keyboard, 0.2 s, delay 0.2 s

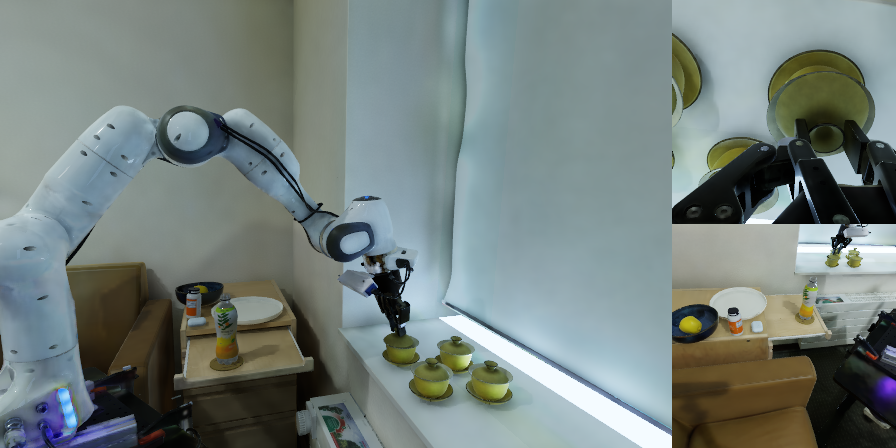R 152 393 962, 23 97 9, -38 0 93, 28. Camera 558, 0 13 99, 100 1 0

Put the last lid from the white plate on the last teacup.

> x28
